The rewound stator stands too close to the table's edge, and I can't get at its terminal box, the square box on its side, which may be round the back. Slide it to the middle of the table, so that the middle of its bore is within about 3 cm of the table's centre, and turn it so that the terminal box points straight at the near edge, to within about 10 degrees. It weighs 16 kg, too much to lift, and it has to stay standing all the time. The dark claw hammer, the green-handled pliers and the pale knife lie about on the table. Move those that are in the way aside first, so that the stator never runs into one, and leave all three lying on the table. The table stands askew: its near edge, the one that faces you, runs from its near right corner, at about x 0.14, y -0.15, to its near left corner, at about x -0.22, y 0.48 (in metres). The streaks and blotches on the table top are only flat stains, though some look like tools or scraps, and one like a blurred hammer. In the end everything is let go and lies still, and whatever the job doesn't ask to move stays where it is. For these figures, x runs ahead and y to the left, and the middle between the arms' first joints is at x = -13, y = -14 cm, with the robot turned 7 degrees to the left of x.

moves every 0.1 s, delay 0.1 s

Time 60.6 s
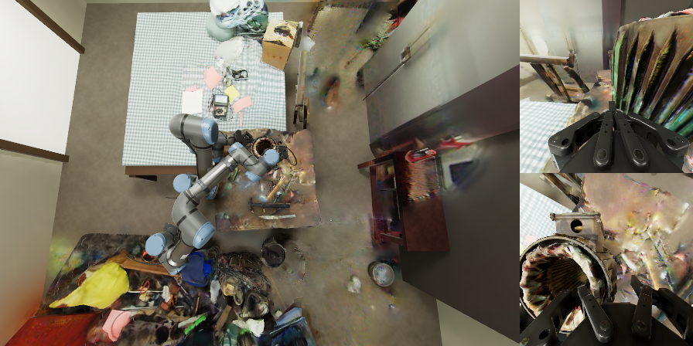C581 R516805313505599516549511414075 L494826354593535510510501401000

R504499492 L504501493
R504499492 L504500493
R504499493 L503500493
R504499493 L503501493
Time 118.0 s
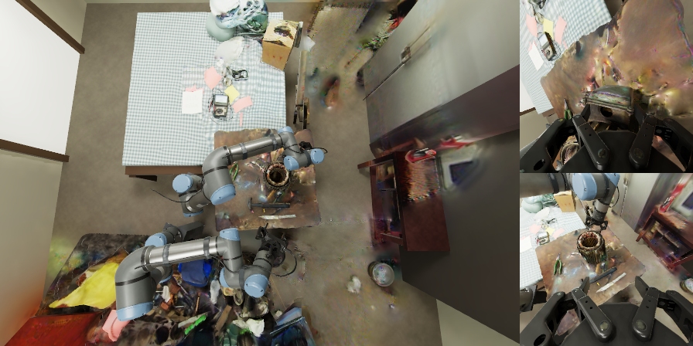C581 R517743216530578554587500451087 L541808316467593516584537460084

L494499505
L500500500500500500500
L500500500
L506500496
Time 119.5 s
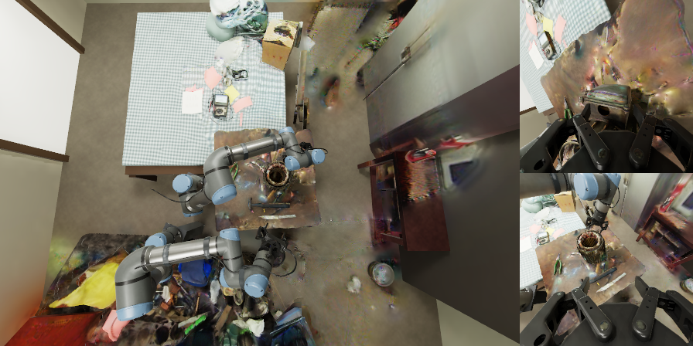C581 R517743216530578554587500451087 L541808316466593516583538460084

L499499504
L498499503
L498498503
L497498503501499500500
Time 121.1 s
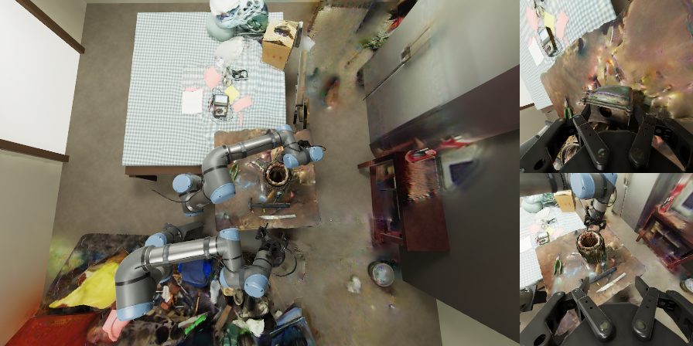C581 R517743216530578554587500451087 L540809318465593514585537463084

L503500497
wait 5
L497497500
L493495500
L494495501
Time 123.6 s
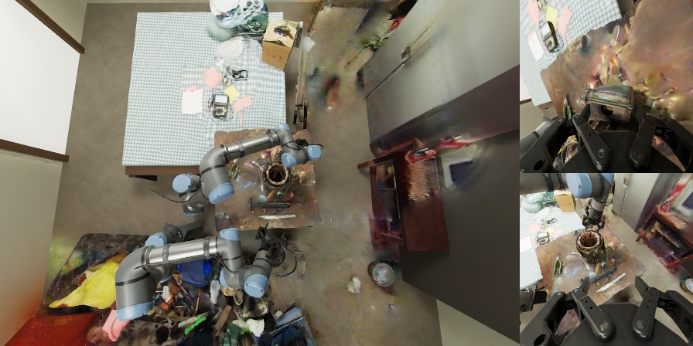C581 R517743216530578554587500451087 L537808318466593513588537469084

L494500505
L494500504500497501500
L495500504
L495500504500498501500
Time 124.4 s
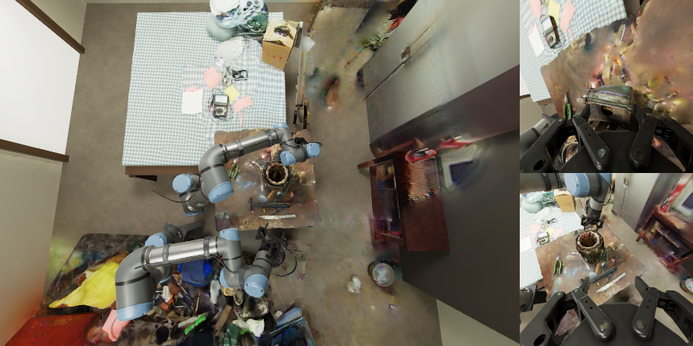C581 R517743216530578554587500451087 L535808320465593511589537473084

L494500503500497501500
L494500503
L494500504500497501500
L495500503
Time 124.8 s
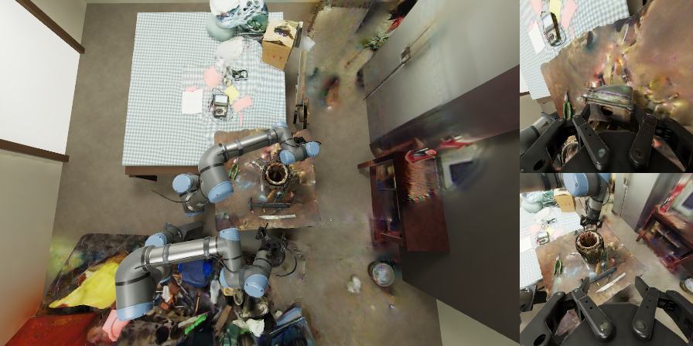C581 R517743216530578554587500451087 L534808320465593510590537475084

L495500503500497501500
L494500503
L494500504500497501500
L494500504
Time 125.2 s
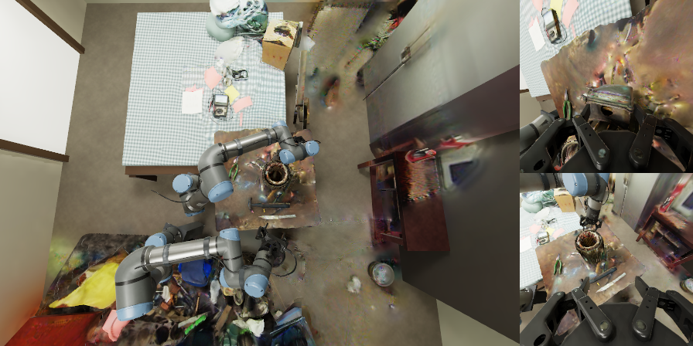C581 R517743216530578554587500451087 L534808321464593509590537478084

L494500503500497501500
L494500503
L494500503500498501500
L494500503500498501500
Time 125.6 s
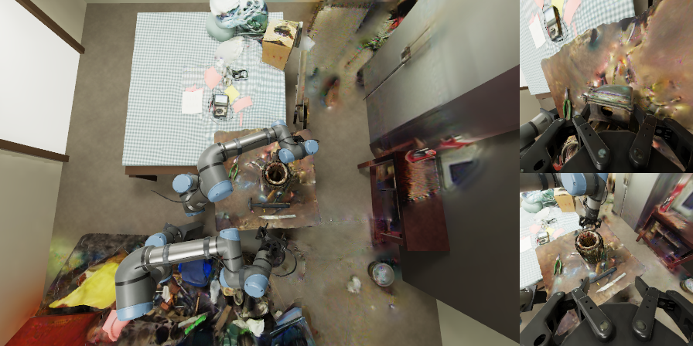C581 R517743216530578554587500451087 L533808321464593508591537480084

L494500503
L494500503500497501500
L494500503
L494500503500497500500
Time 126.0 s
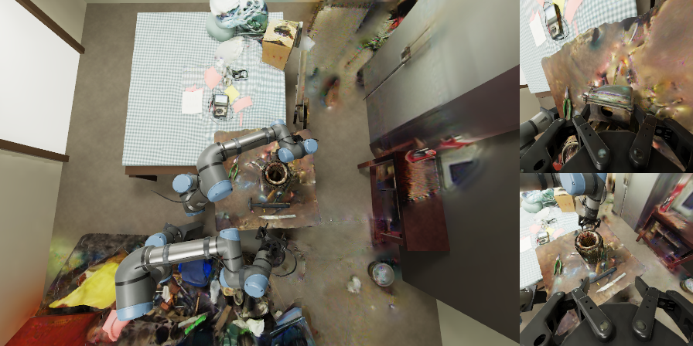C581 R517743216530578554587500451087 L532808322464593507591537482084

L494500503
L495500503500498501500
L495500502500498501500
L494500503500497501500
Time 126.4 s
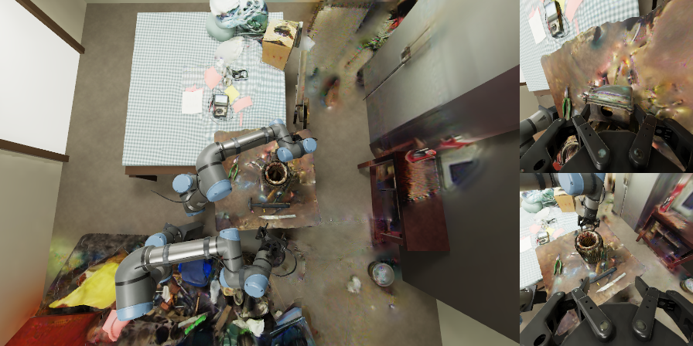C581 R517743216530578554587500451087 L531808322464593506592536484084

L494500503
L494500503500498501500
L494500503500498501500
L494500502500497501500
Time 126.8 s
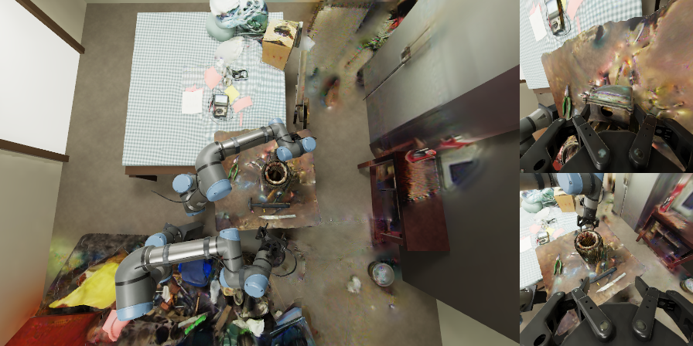C581 R517743216530578554587500451087 L530808323464593505592536487084

L494500503
L494500502500498501500
L494500502500498501500
L494500502
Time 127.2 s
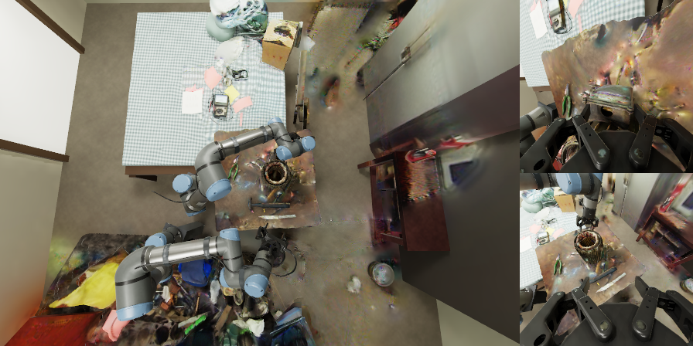C581 R517743216530578554587500451087 L529808323464593504593536489084

L494500502500497501500
L494500502
L494500502500497501500
L494500502
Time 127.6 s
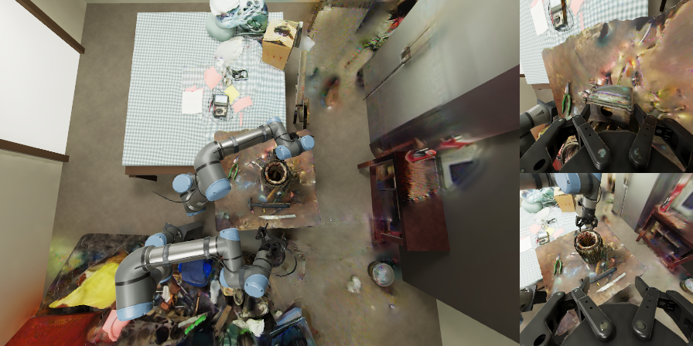C581 R517743216530578554587500451087 L528808323464593503593536492084

L494500502500498501500
L493500502500498501500
L494500502500497501500
L494500502
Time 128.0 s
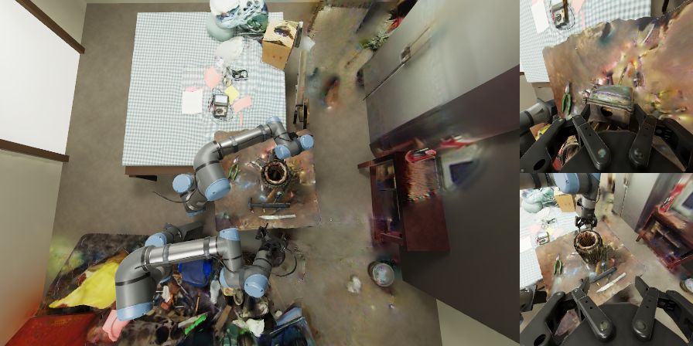C581 R517743216530578554587500451087 L527808324464593502593536494084

L494500502500498501500
L494500502
L495500502500498501500
L500500500500500500500
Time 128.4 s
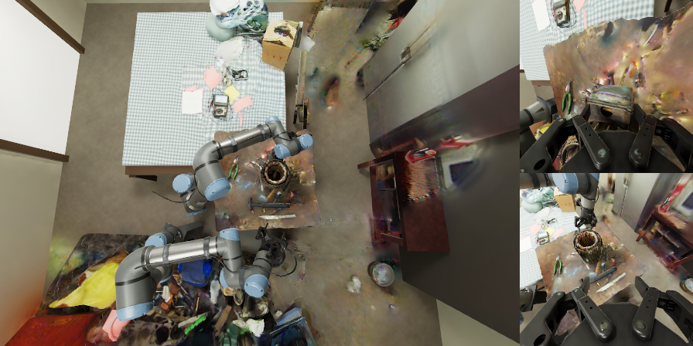C581 R517743216530578554587500451087 L526808324463593502593537496084

L500500500
L506499499
L506500499
L504501498
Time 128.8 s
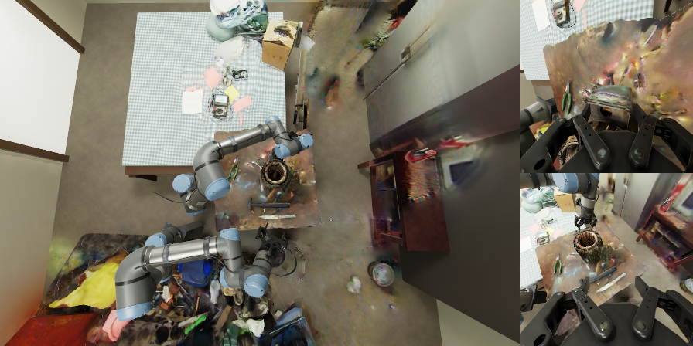C581 R517743216530578554587500451087 L527808324464593502593536496084

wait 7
L497500500
L494499499500500501500
L494499499
L496498501
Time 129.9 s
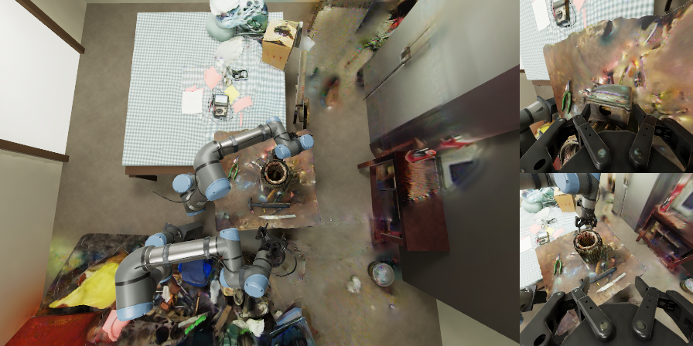C581 R517743216530578554587500451087 L526808323463593502593537496084

L498499502
L498499502
L497499503500499500500
L496499503
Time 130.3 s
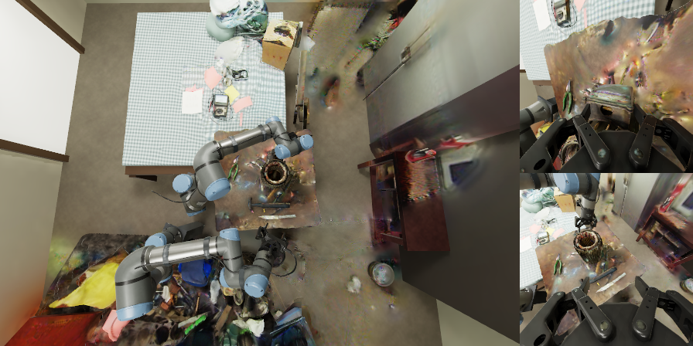C581 R517743216530578554587500451087 L526808323463593502593537496084

L495499503500498500500
L494499503500497500500
L494499503500497501500
L494498503
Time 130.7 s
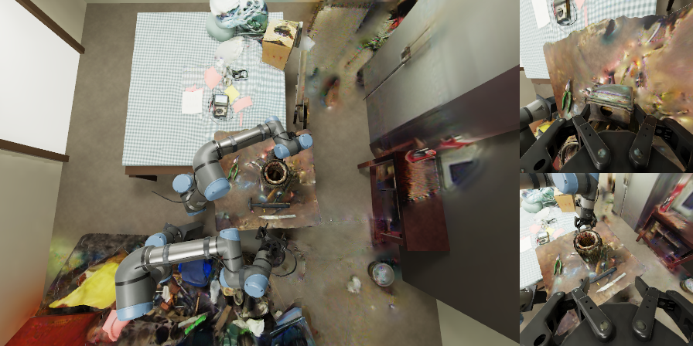C581 R517743216530578554587500451087 L525808323463593500593537498084

L493498503500498501500
L493499503
L493499503500497501500
L494499502
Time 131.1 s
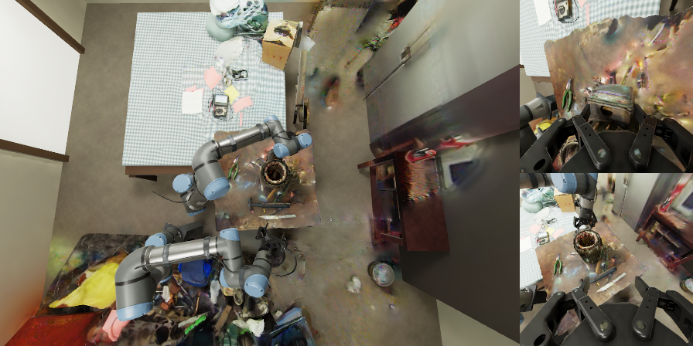C581 R517743216530578554587500451087 L524808324463593499593537500084

L494499502501497501500
L494499502
L493499503500497500500
L493499503
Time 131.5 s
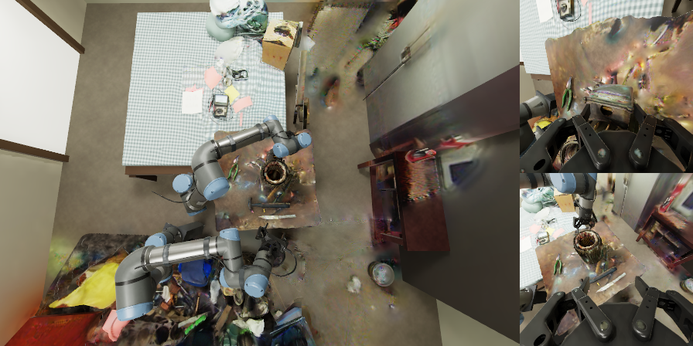C581 R517743216530578554587500451087 L523808324463593499593537502084

L493499502500497501500
L494499502
L493499502500498501500
L493499502500498501500
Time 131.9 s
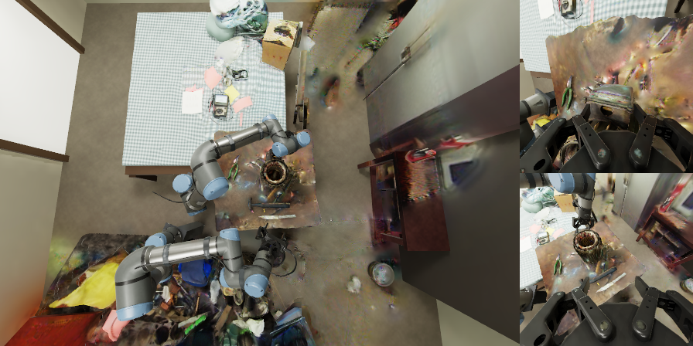C581 R517743216530578554587500451087 L522808324463593498593537505084

L493499502
L494499502500497501500
L493499502
L493499502500497500500
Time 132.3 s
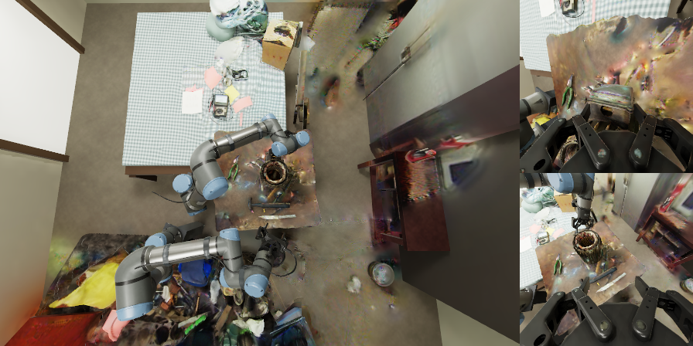C581 R517743216530578554587500451087 L521808324463593497593537507084

L493499502
L493499502500498501500
L493499502500498501500
L493499502
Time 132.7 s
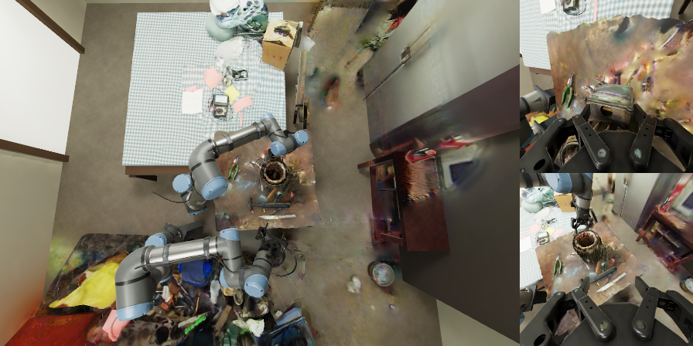C581 R517743216530578554587500451087 L520808325463593496592537509084

L494500501500497501500
L494500501
L493500501500497501500
L493500502
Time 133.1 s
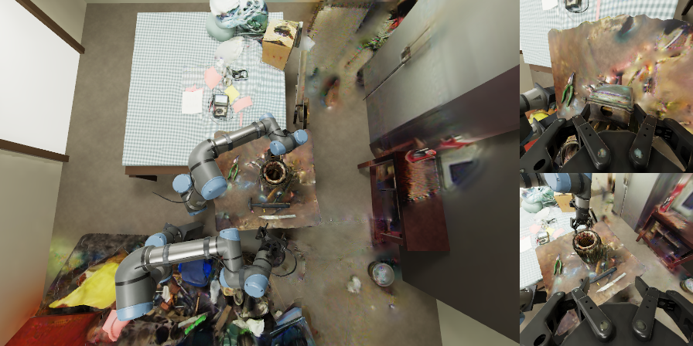C581 R517743216530578554587500451087 L519808325463593495592537512084

L493499501500498501500
L493499501500498501500
L493499501500497501500
L493499501
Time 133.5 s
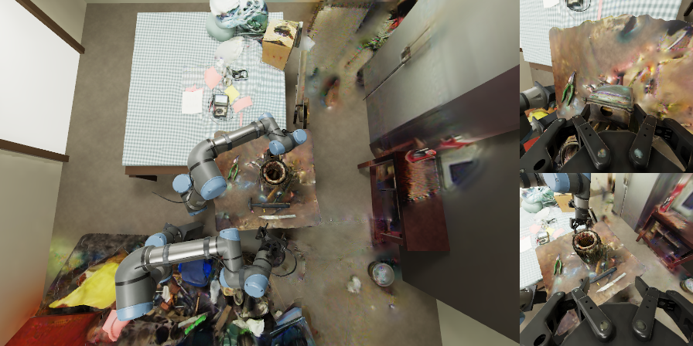C581 R517743216530578554587500451087 L518808325463593494592537514084

L493499501500498500500
L493499501500498500500
L493499501500497501500
L494499501
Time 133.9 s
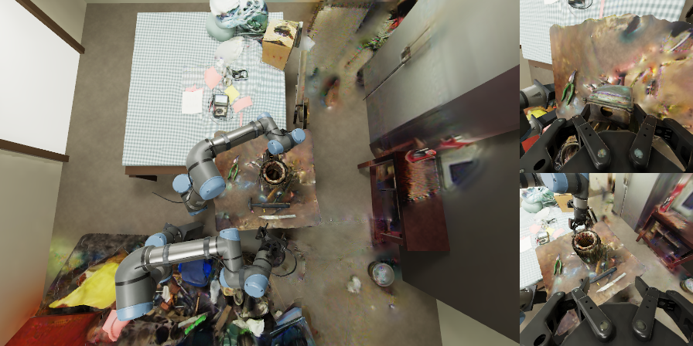C581 R517743216530578554587500451087 L517808325464593493592537516084

L493499501500498501500
L493500501500498501500
L493500501
L493500501500497501500
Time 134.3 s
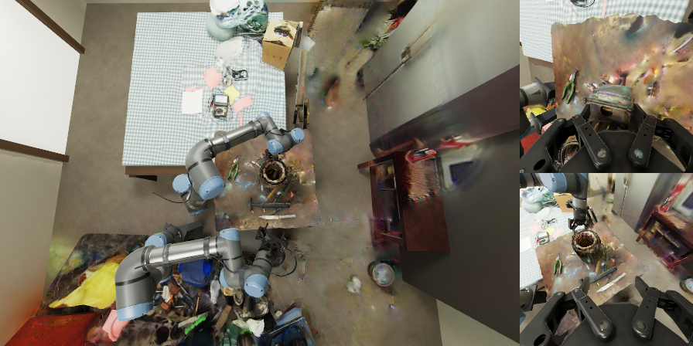C581 R517743216530578554587500451087 L516808325464593493591537519084

L493499501
L493499501500497501500
L494499501
L493499500499498501500
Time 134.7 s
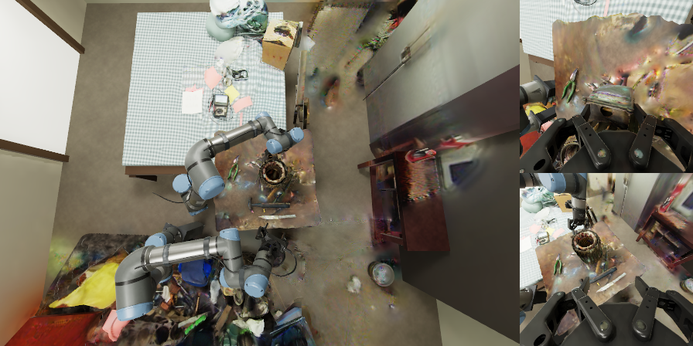C581 R517743216530578554587500451087 L515808325464593492590537521084

L493499500499498500500
L493499500500497500500
L493500500
L494499500500498501500
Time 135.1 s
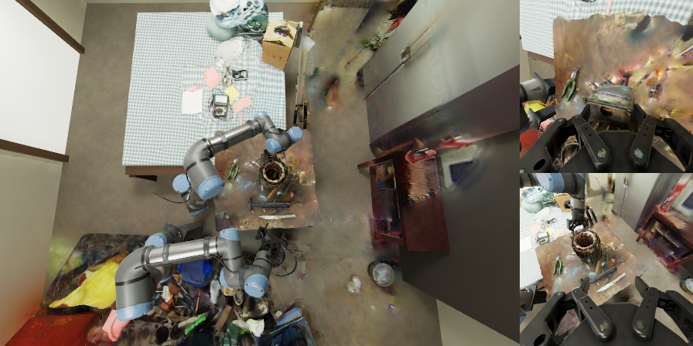C581 R517743216530578554587500451087 L514808325465593490590537523084

L493499500
L493499500499497501500
L493500500
L493500500500497501500
